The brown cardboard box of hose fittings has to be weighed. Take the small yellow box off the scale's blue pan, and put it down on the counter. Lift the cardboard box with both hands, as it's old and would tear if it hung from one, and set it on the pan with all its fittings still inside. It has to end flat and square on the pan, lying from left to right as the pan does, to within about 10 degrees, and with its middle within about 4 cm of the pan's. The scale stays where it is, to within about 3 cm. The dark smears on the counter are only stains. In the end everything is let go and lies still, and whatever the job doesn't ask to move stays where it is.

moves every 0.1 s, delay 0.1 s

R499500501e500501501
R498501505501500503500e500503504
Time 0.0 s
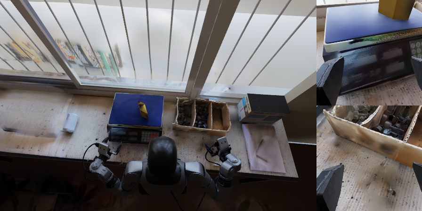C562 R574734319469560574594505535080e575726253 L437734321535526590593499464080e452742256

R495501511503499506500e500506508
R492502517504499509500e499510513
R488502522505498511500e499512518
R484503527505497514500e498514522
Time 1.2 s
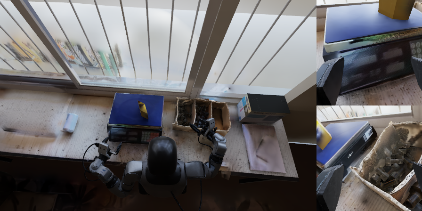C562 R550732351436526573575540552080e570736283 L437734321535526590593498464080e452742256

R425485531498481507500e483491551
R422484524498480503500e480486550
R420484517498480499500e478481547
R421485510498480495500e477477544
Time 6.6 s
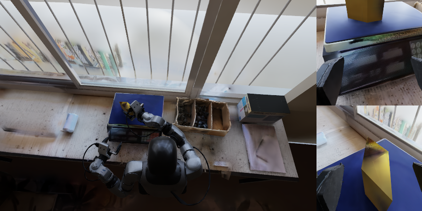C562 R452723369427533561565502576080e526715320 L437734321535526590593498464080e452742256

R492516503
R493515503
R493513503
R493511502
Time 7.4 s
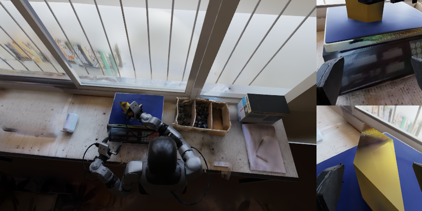C562 R449731372428533561565503576080e522716319 L437734321535526590593498464080e452742256

R495505499
R496502497501499500460
R497500497502499500460
R496499496502498500460
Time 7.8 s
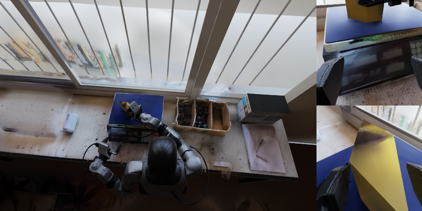C562 R449733373428533561566503576046e521715318 L437734321535526590593498464080e452742256

R496500496501498500476
R497501496501499499485
R497501496500499500485
R498501497500499500485
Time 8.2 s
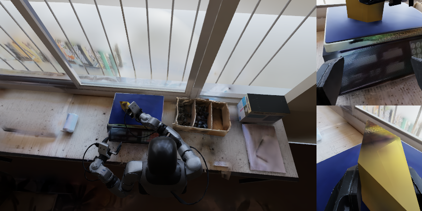C562 R448732373428532561565502576038e521715318 L437734321535526590593498464080e452742256

R499501498
R499501498
R501495497
R503489497
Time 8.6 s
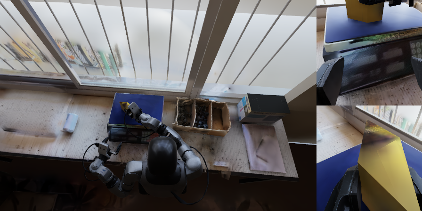C562 R448732372427532561564501576038e521715318 L437734321535526590593498464080e452742256

R504484497
R506482500
R505486501
R503490502
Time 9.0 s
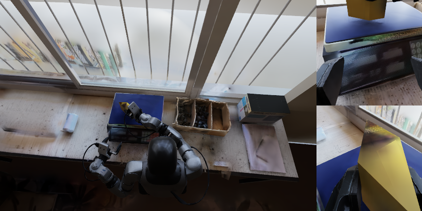C562 R448729370427533559563501578038e523715319 L437734321535526590593498464080e452742256

R502493503
R502495504
R502494504
R502494504
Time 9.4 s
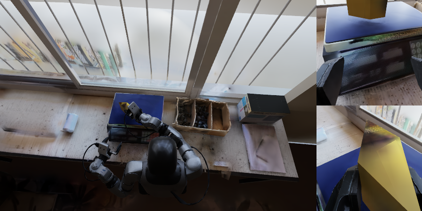C562 R448729370427533559563501578038e523715319 L437734321535526590593498464080e452742256

R501495503
R501496502
R501498502
R500498501
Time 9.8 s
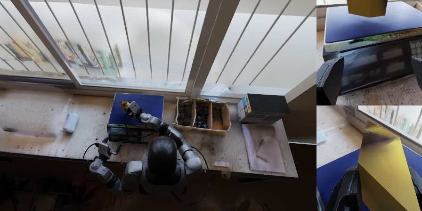C562 R449728370427533560564502577038e523715319 L437734321535526590593498464080e452742256

hold
hold
hold
hold
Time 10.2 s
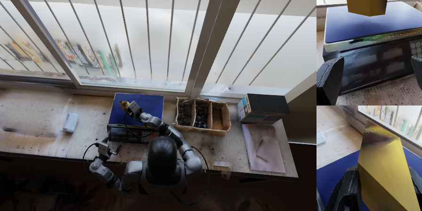C562 R449727371427532560564502577038e524715319 L437734321535526590593498464080e452742256

R505501497
R511501495500498500490
R514501492500497499490
R514502490500496499490
R512501488500495499490
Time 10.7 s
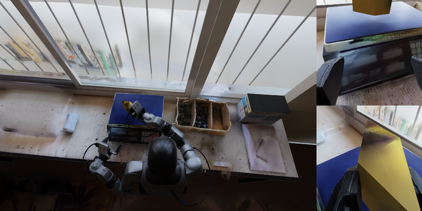C562 R453727370426532559563502578038e528717320 L437734321535526590593498464080e452742256

R513501489500496499490
R513501489500496499490
R508502491499497500490
R509502492499497500490
